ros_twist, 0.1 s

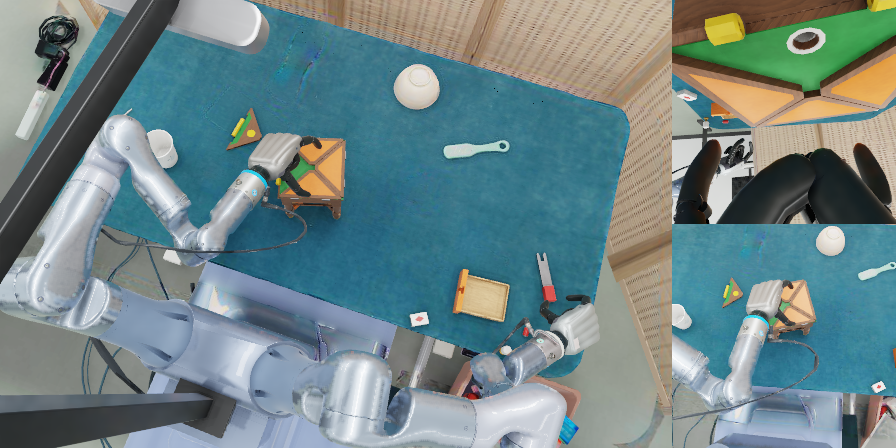R 344 -578 79, 72 36 -60, 53 -84 12, 38, tips -23 88 121, -41 117 147, -39 76 93, -50 75 74, -64 75 60. L 398 0 203, 16 -75 -65, 99 13 10, 93, tips 17 72 142, 31 153 150, 30 72 85, 43 78 70, 57 75 56. Camera 7 -193 1224, 28 10 -95, 34 -94 0

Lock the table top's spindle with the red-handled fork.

right_twist: {linear: {x: 0.005, y: -0.017, z: -0.040}, angular: {x: 0.23, y: 0.01, z: -0.25}}
right_gripper: {position: 0.043}
right_thumb: {thumb_x: 0.000, thumb_y: 0.000, thumb_z: 0.000}
right_index: {index_x: 0.000, index_y: 0.000, index_z: 0.000}
right_middle: {middle_x: 0.000, middle_y: 0.000, middle_z: 0.000}
right_ring: {ring_x: 0.000, ring_y: 0.000, ring_z: 0.000}
right_little: {little_x: 0.000, little_y: 0.000, little_z: 0.000}
left_twist: {linear: {x: 0.000, y: 0.000, z: 0.000}, angular: {x: 0.00, y: 0.00, z: 0.00}}
left_gripper: {position: 0.098}
left_thumb: {thumb_x: 0.000, thumb_y: 0.000, thumb_z: 0.000}
left_index: {index_x: 0.000, index_y: 0.000, index_z: 0.000}
left_middle: {middle_x: 0.000, middle_y: 0.000, middle_z: 0.000}
left_ring: {ring_x: 0.000, ring_y: 0.000, ring_z: 0.000}
left_little: {little_x: 0.000, little_y: 0.000, little_z: 0.000}
